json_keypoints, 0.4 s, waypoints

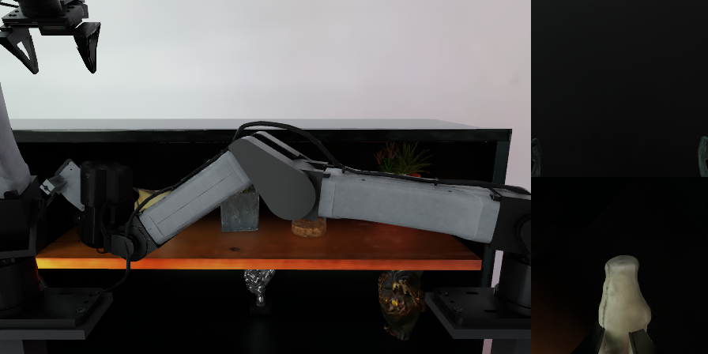R 313 308 298, 96 27 6, 14 -66 74, 14. L 272 355 537, 46 -1 -89, -1 -100 0, 98. Camera -415 5 494, 98 0 -22, 0 -100 0
{"right": {"points": [198.1, 275.2, 290.5, 311.0, 318.8, 285.3, 315.7, 296.7, 310.1]}, "left": {"points": [216.9, 355.7, 643.1, 271.4, 295.6, 536.8, 272.7, 413.8, 536.3]}}

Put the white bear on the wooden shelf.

{"right": {"points": [197.8, 274.4, 292.0, 307.9, 331.4, 273.0, 318.1, 283.0, 326.4]}, "left": {"points": [216.9, 355.7, 643.2, 271.4, 295.6, 536.8, 272.7, 413.8, 536.4]}}
